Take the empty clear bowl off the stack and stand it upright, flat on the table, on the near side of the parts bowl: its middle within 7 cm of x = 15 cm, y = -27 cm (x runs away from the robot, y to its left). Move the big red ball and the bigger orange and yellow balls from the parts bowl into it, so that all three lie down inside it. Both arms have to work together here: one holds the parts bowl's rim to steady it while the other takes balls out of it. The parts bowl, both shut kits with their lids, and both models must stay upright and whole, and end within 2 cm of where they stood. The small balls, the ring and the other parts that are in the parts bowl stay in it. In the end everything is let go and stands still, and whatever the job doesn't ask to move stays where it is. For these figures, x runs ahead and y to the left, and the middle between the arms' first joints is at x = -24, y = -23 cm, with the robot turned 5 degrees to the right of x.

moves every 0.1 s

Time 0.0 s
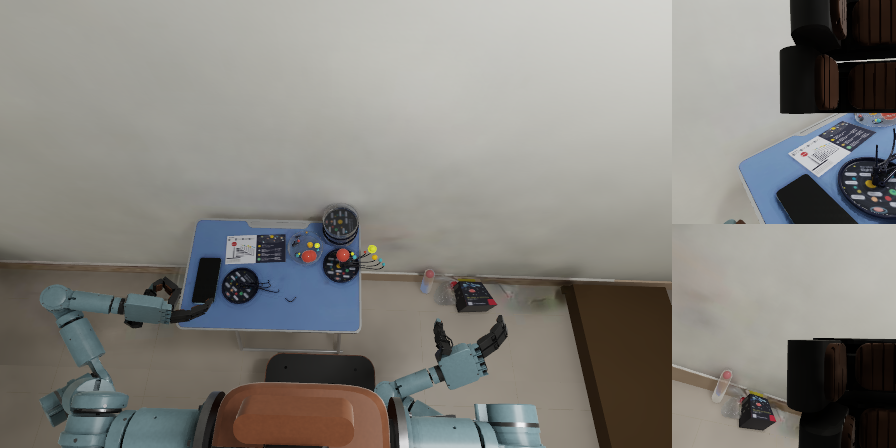C565 R597775300497561579400497499145e592771223 L390774326500536593600499500147e360760260

R485488513497494495471
R470476525493488491472
R465471528494486491470
R466471528495486491473e495501509
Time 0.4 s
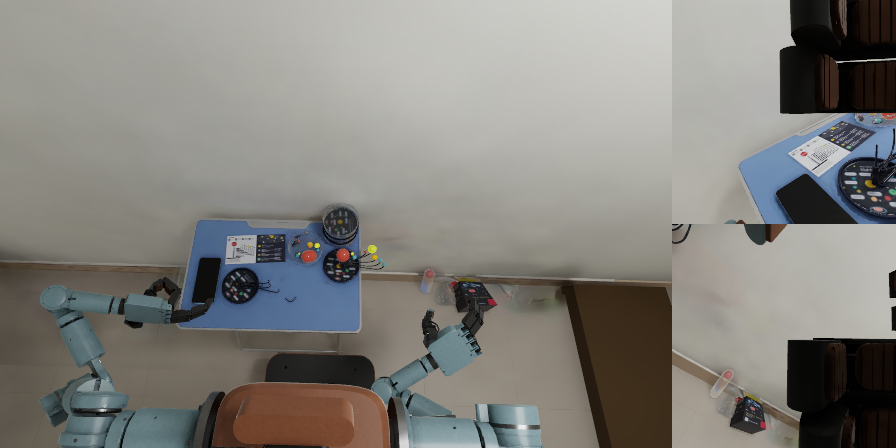C565 R585765311494570571402510481088e592772229 L390774326500536593600499500147e360760260

R467473529494486491469e495500510
R466473528493487491474
R466471528494487491468
R467472528494486492474
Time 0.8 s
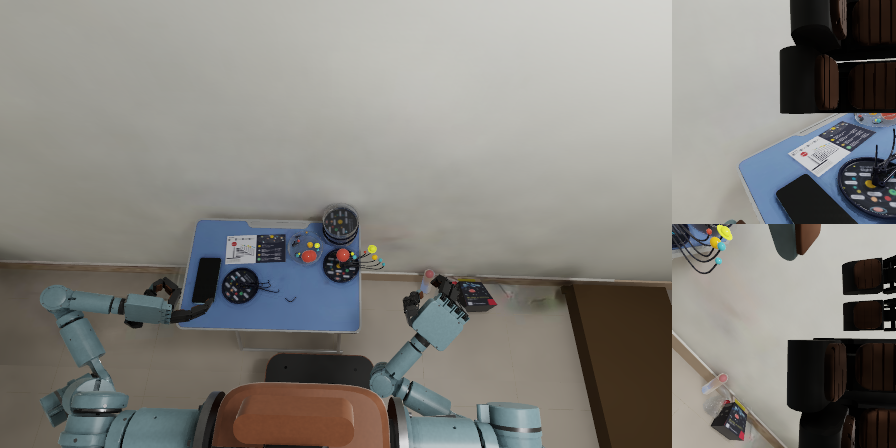C565 R571753324492579561411522460030e591772236 L390774326500536593600499500147e360760260

R481484515497492496500
R496496502
hold
hold
R495502503500498499500e499500502
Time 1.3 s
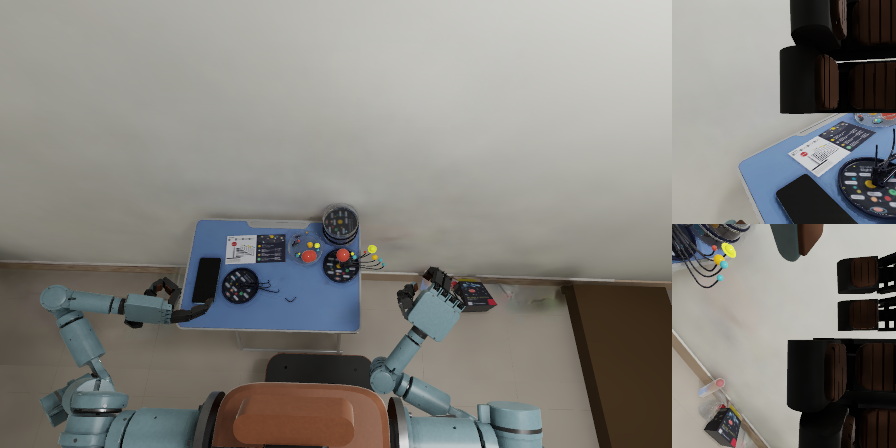C565 R567750327491579560413523456028e591771240 L390774326500536593600499500147e360760260

R479504513498493497500e498499510
R459507525496486494500e496497520
R442509533496481491500e496494529
R431514537495477488500e494491537
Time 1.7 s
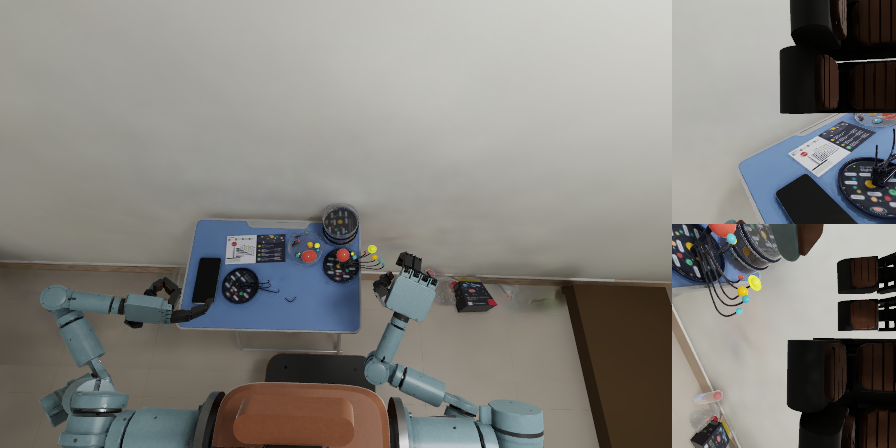C565 R547754339487584552430529435028e589769249 L390774326500536593600499500147e360760260

R425518538494475485500e494487541
R427524537492476483500e493482544
R432528536491476482500e492478545
R445528536492479482500e493474544
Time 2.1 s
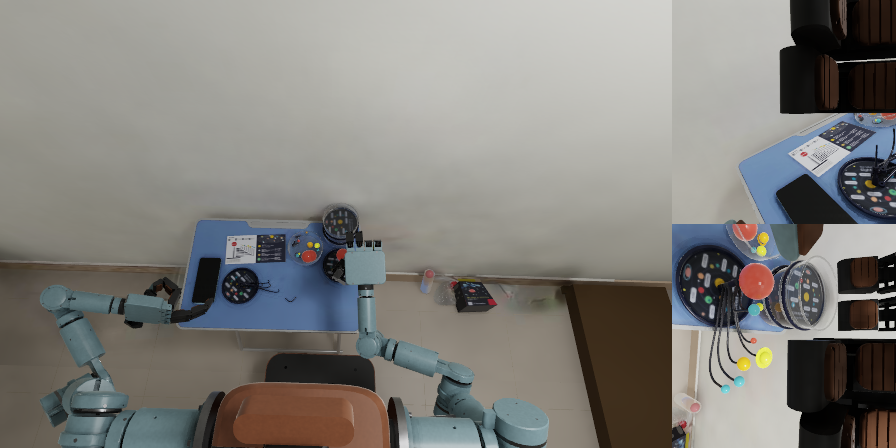C565 R517767356494593535467531411028e587761267 L390774326500536593600499500147e360760260

R460526536492483482500e493471542
R474523536492487483500e493470537
R487516537492490486500e494470532
R496510533493493489500e495473525
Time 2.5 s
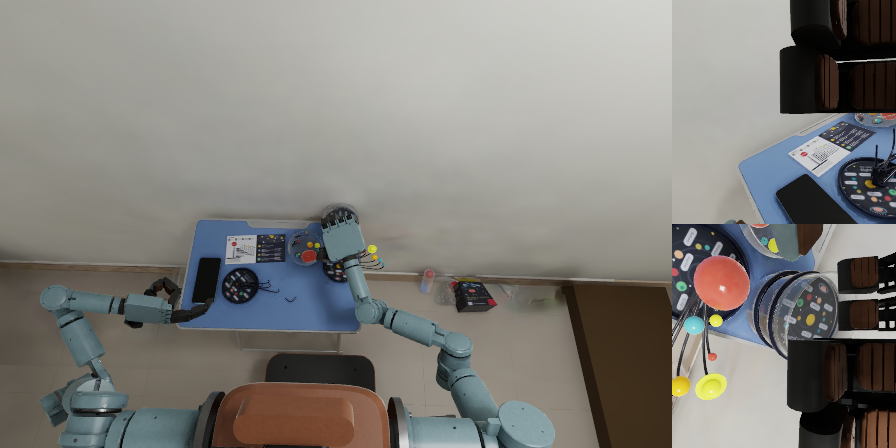C565 R507776372511597522492523403028e585749283 L390774326500536593600499500147e360760260

R501503529495496491500e495476520
R503501521496498494500e496482514
R502498512498499497500e498490507
R500499504e499497502
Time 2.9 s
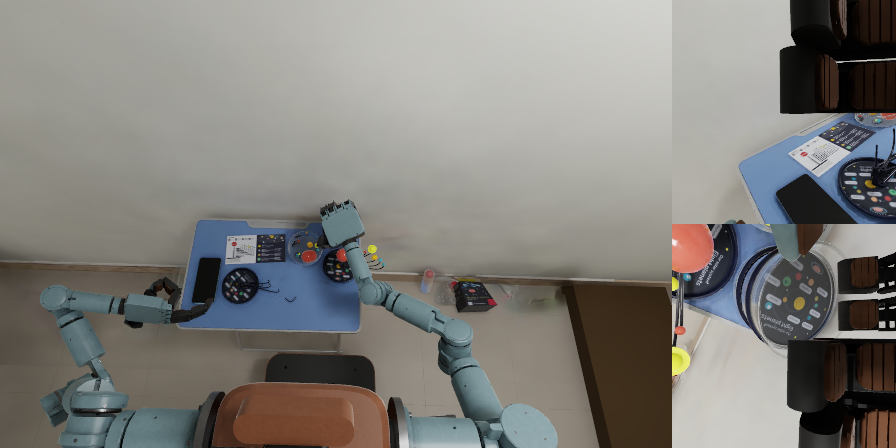C565 R509776380518597518496519402028e583742288 L390774326500536593600499500147e360760260

hold
R499501498
R499501498
R499502499
hold
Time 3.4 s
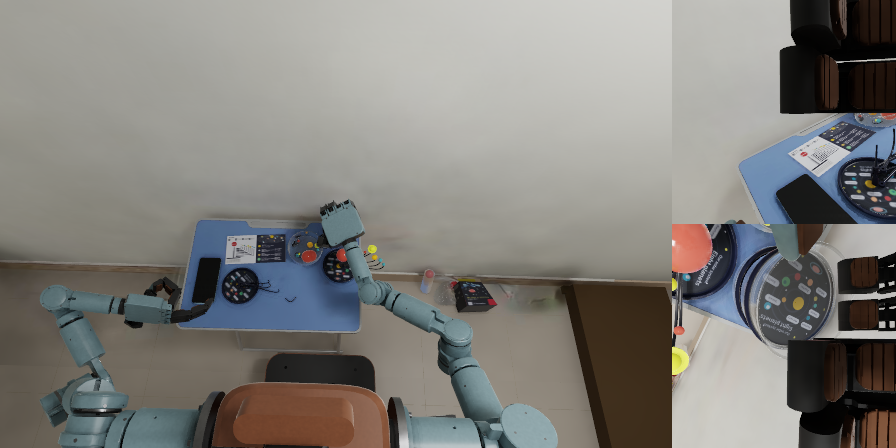C565 R508776380518597518496519402028e583742288 L390774326500536593600499500147e360760260

hold
hold
R500505500e499501499
R499517502e493502497
R499529503e486503495
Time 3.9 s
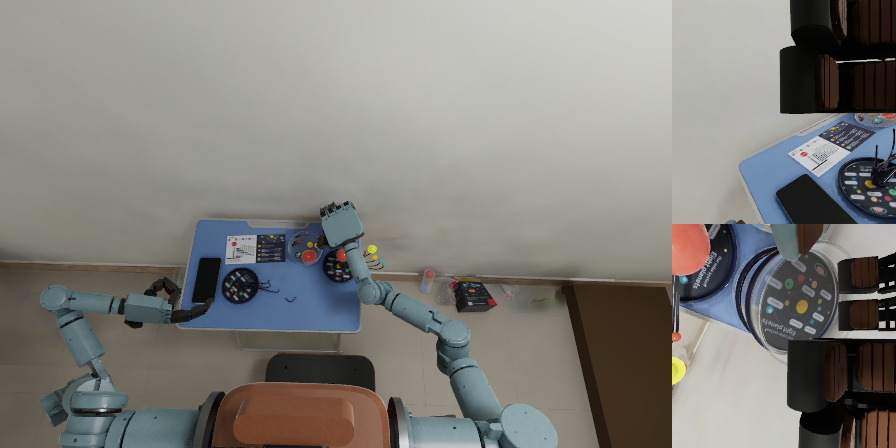C565 R508781380517597518496519402029e581742288 L390774326500536593600499500147e360760260

R500532503e483503494
R502529505e482503493
R502521505e484503493
R502512503e490502495
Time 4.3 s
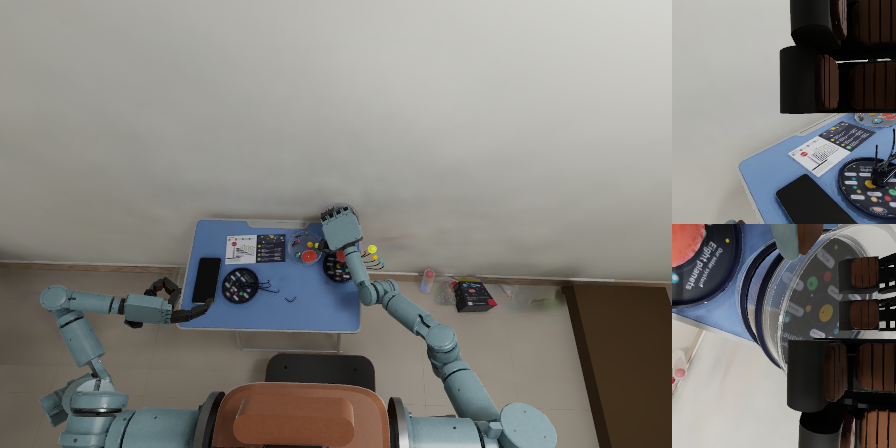C565 R509792382518597518496519402029e574743285 L390774326500536593600499500147e360760260

R501504500e497501498
hold
hold
hold
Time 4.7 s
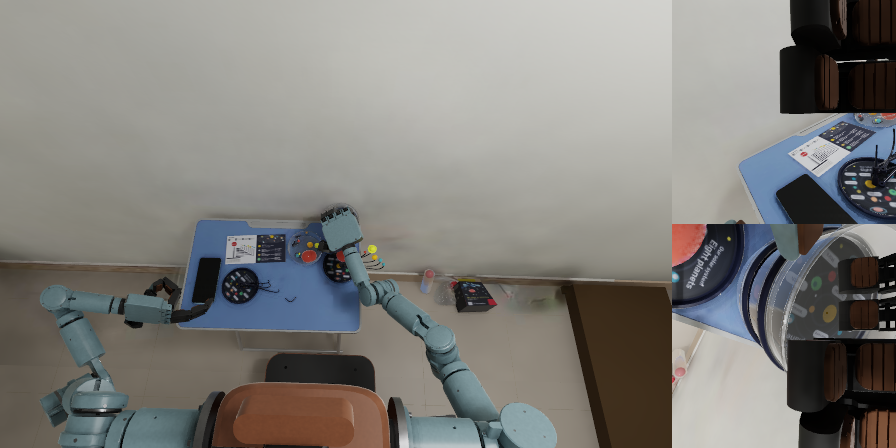C565 R509792382518597518496519402029e573743285 L390774326500536593600499500147e360760260

hold
R500500500500500500470
R500500500500500500470
hold
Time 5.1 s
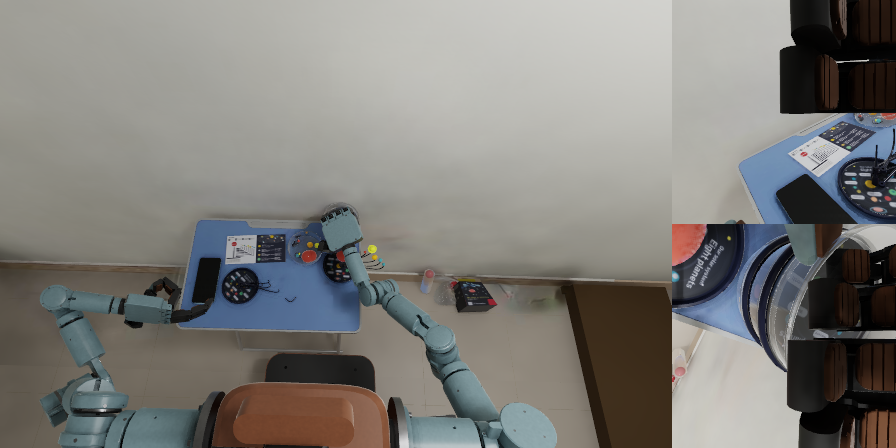C565 R509792382518597518496519402000e574743285 L390774326500536593600499500147e360760260

hold
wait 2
R500489500
R499477499
R496469492
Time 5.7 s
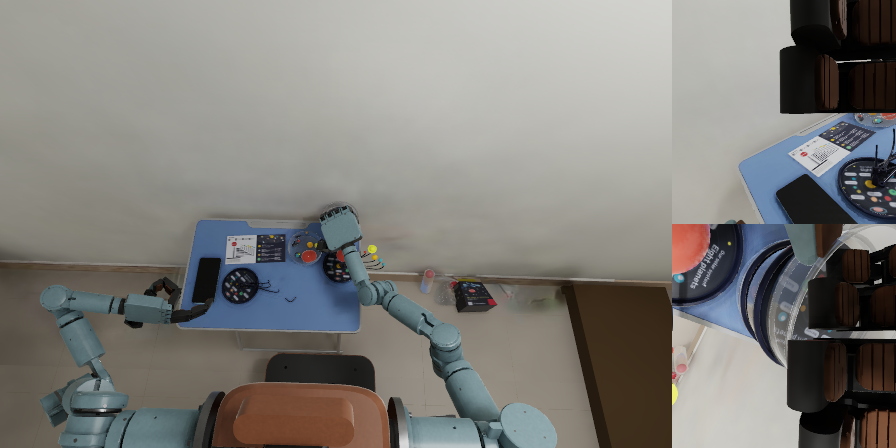C565 R508787381520596518497519402000e578743286 L390774326500536593600499500147e360760260

R494466486
R489466475500496502500
R488467467499494502500
R486469460499490502500
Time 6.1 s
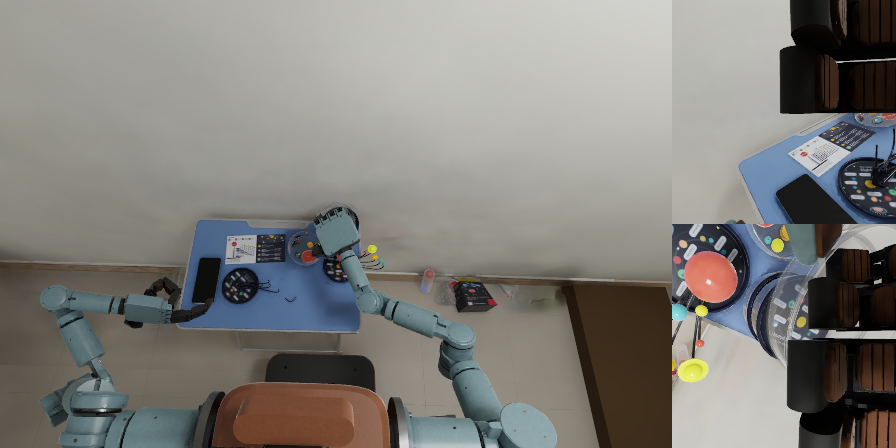C565 R503771369518596520504520402000e586744287 L390774326500536593600499500147e360760260

R485471457499486502500
R486472457500485501500
R486471457500486500500
R487471457500486500500e512500500
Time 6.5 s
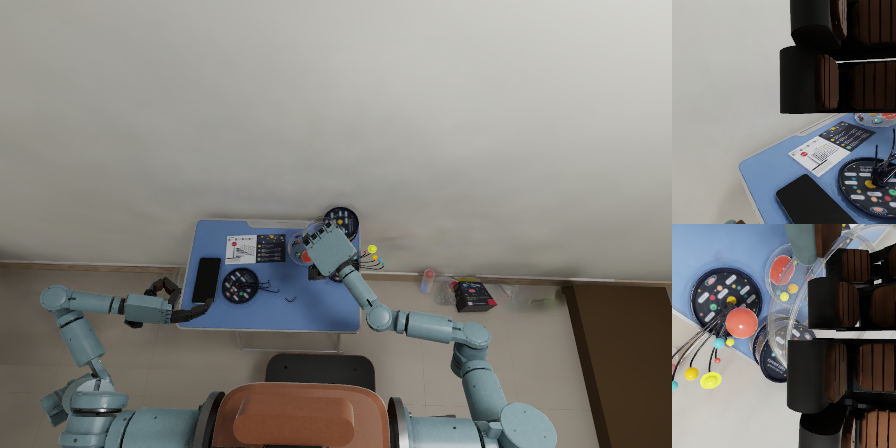C565 R497759350513596523525519405000e595744287 L390774326500536593600499500147e360760260

R485471456499486501500e510498501
R492483475499492502500
R498496495
hold
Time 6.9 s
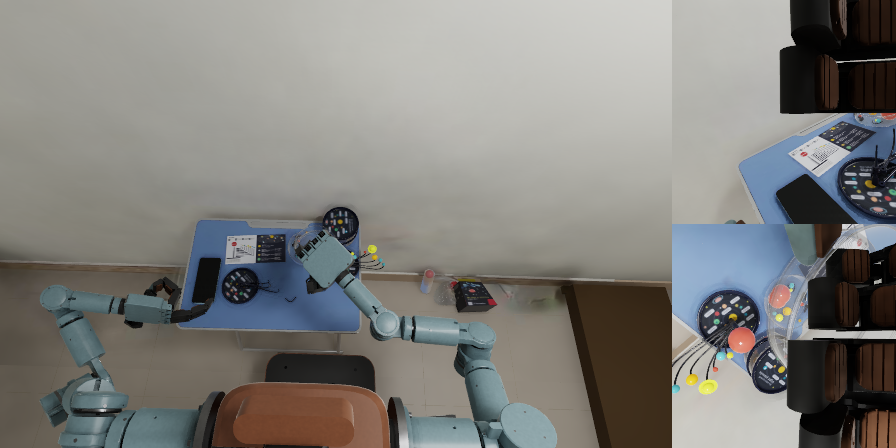C565 R494754342510597523534519408000e597744287 L390774326500536593600499500147e360760260

hold
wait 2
R501504500500501499500e499500500
R501515498499502498500e499501500
R502529496499503497500e499502499
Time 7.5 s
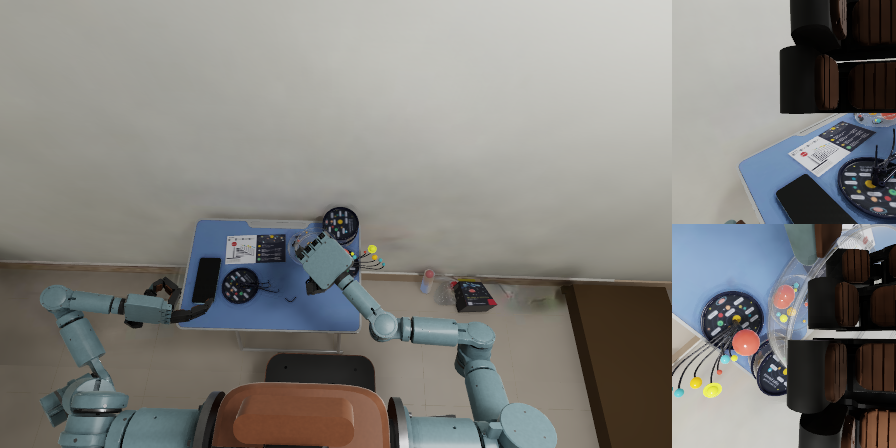C565 R494758341511597522532518407000e597744287 L390774326500536593600499500147e360760260

R505541493499505497500e499503498
R507549490499505496500e498505497
R508554486500504496500e498506496
R509555482502502498500e498506495
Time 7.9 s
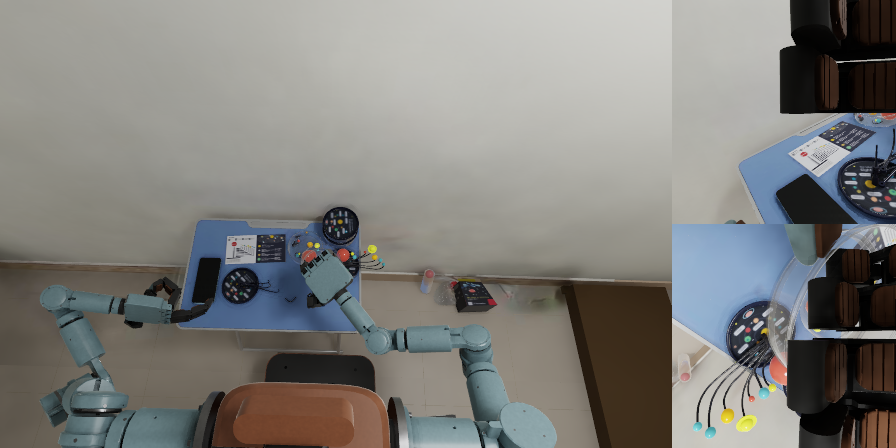C565 R497779336516597520526516405000e596746286 L390774326500536593600499500147e360760260

R510553477503500498500e499507495
R511550474504498499500e498508494
R509546470503496502500e499508494
R509540468502494502500e499508494
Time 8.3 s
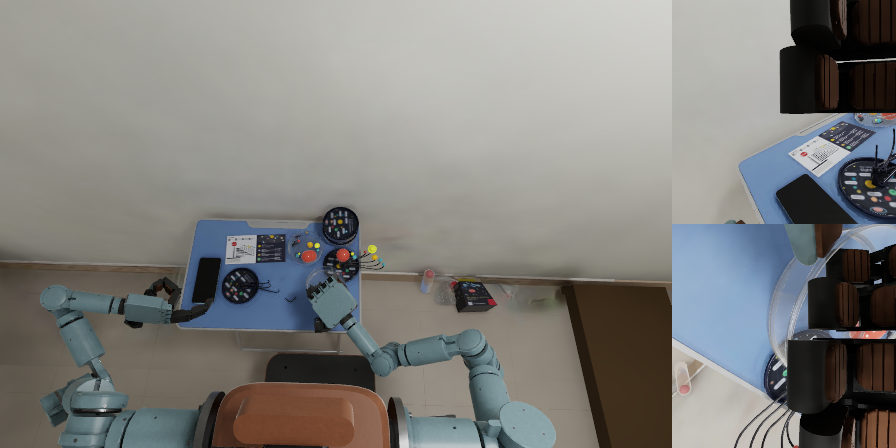C565 R500800324513596525530520407000e595749283 L390774326500536593600499500147e360760260

R508533468502493502500e500507494
R507526471502493502500e500506495
R506519476501494502500e500504497
R504511486500496501500e501502498
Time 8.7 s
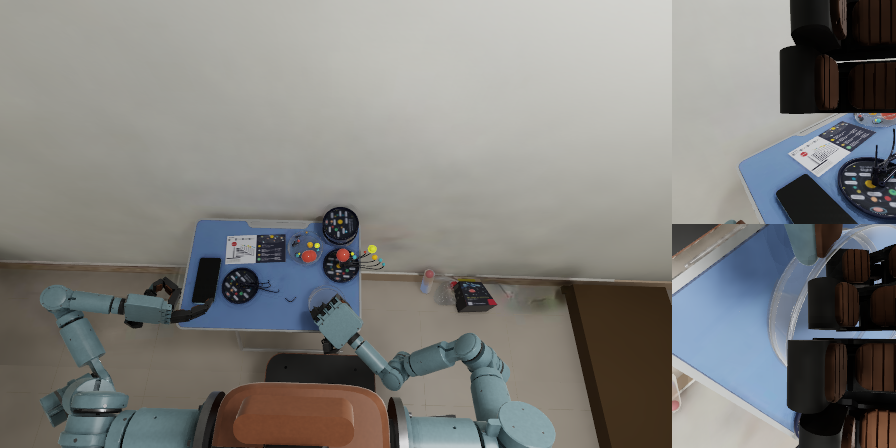C565 R502810313507596527537523410000e595752281 L390774326500536593600499500147e360760260

R501504495e501501499
hold
hold
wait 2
R500501500
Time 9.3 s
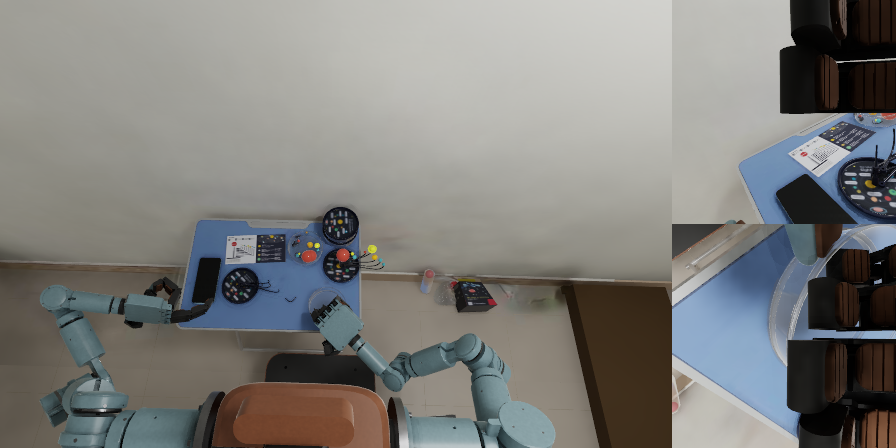C565 R503810312507596528538523410000e595752281 L390774326500536593600499500147e360760260

R500502500
R500502500
R500503500
R501503500
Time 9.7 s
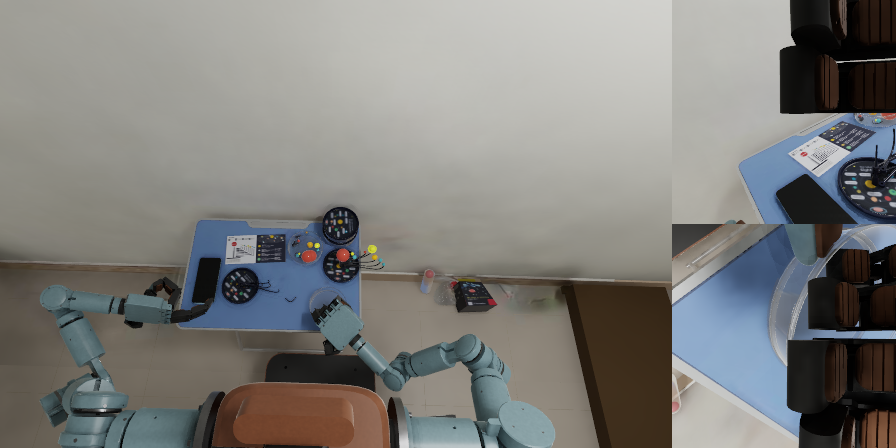C565 R503812312507596527538523410000e595752281 L390774326500536593600499500147e360760260

R501502500
R500502500
R500502501
R500502500
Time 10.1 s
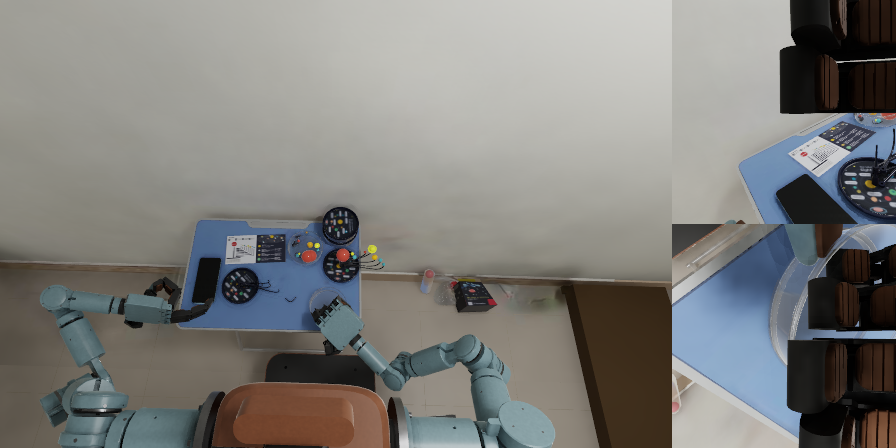C565 R503812312507596528538523410000e595752280 L390774326500536593600499500147e360760260

R500502500
R500503500
R500503500
R500500500
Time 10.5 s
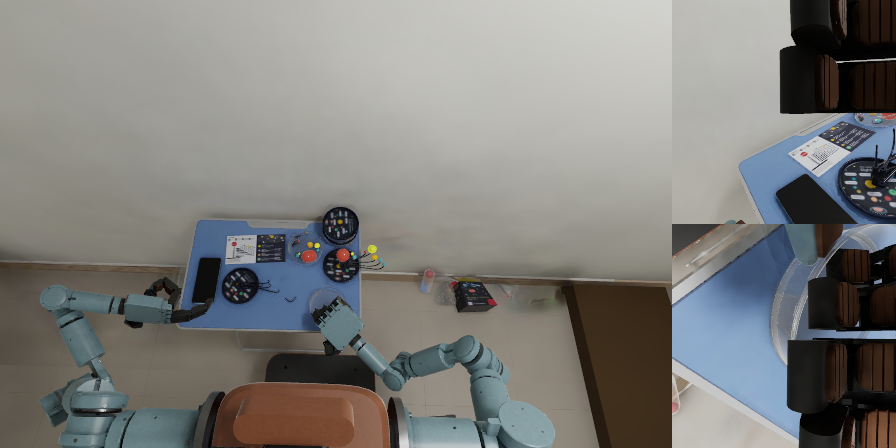C565 R503813312507596528538523411000e595753280 L390774326500536593600499500147e360760260

R500500500
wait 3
R500500500500500500522
R500500500500500500522
R500500500500500500517
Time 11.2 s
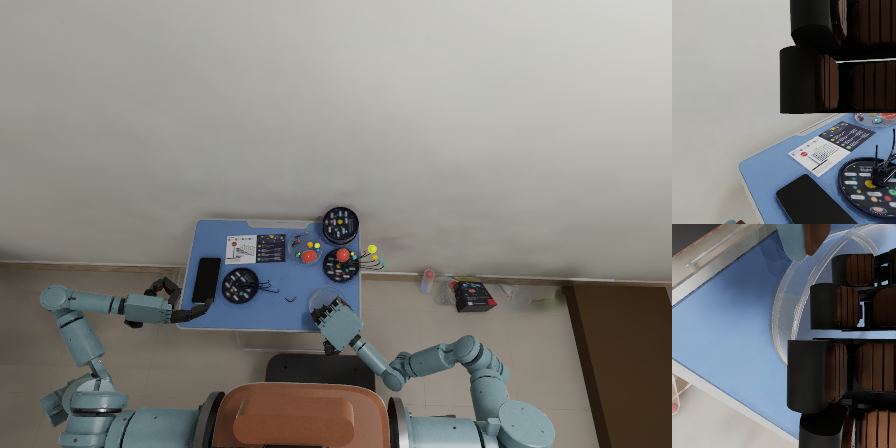C565 R503813312507596528538523411007e595752280 L390774326500536593600499500147e360760260

R500500500500500500514
R500500500500500500513
R500500500500500500513
R500481501500500500513
R499462503500500500513
R497462509500500501534
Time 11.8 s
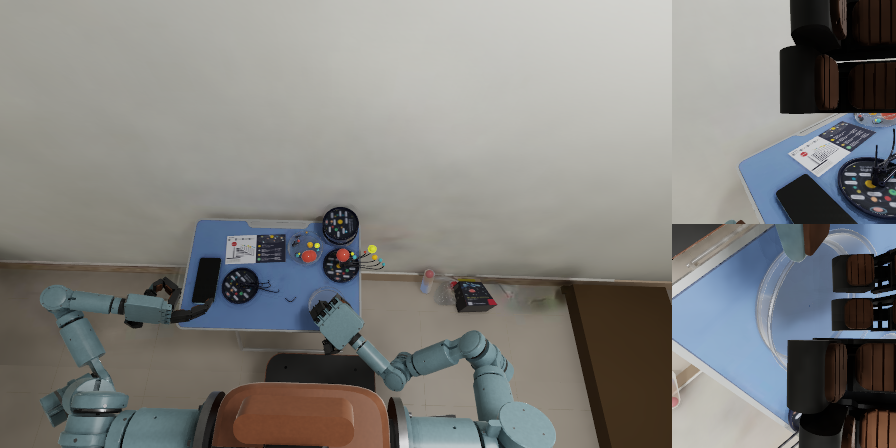C565 R503804313507596528538523411028e597749283 L390774326500536593600499500147e360760260

R496469515500500501530
R495472518500500500540
R495472519500500500531
R496472520500500501540
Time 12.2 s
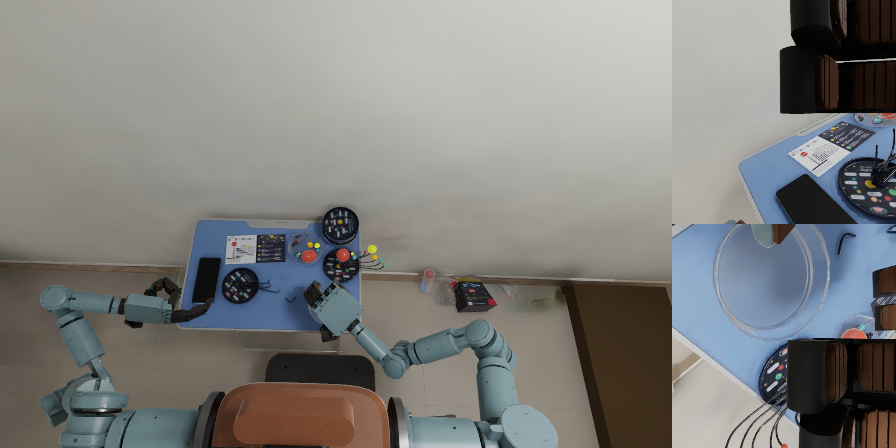C565 R501791321507596527538523410084e600742289 L390774326500536593600499500147e360760260

R496472520500500500532e510491504
R495472520500500500540e510495501
R495471521500501501532
R498483512500500500514
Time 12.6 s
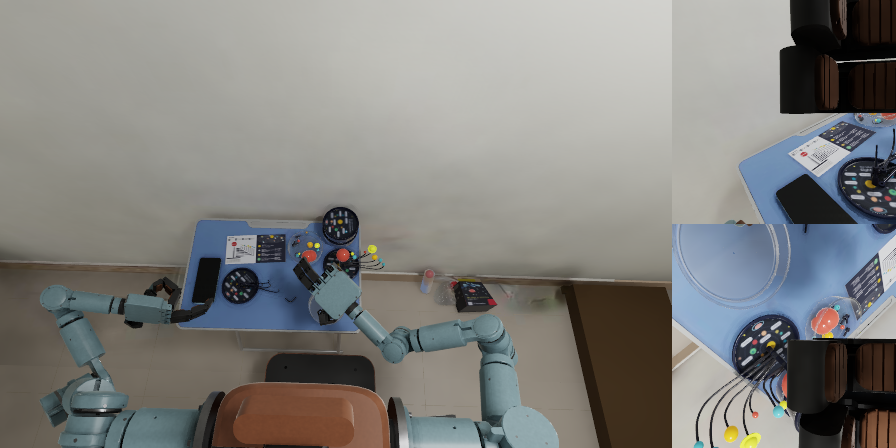C565 R499780329507596528538523410134e603738291 L390774326500536593600499500147e360760260

R499495503
Re501504497
Re501505497
hold
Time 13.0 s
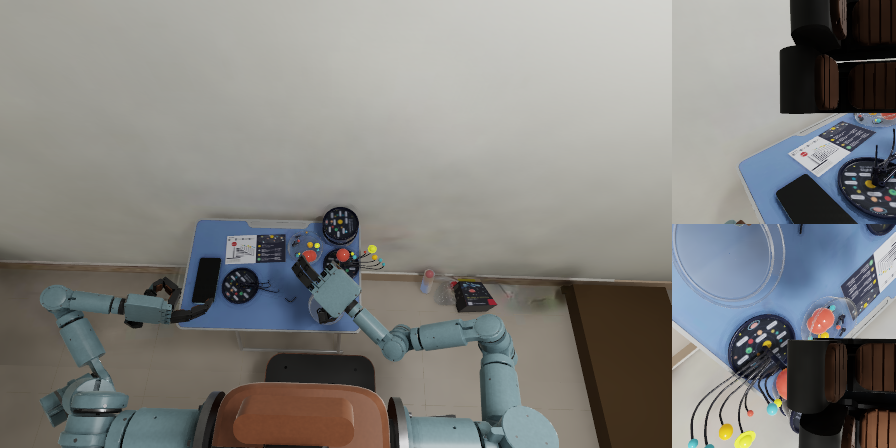C565 R499779329507596527538522410135e603738291 L390774326500536593600499500147e360760260

hold
hold
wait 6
R501501501e501500500
R502503503500498496500e502497501
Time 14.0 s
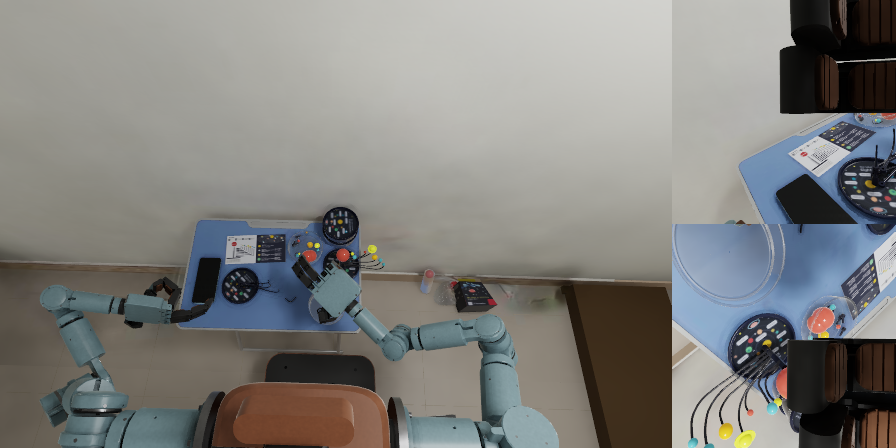C565 R499780329508596527540522411135e604737291 L390774326500536593600499500147e360760260

R503505505500496491500e504493503
R504505507499494488500e506489505
R505503507499492487500e508487506
R507500507499491488500e509485506
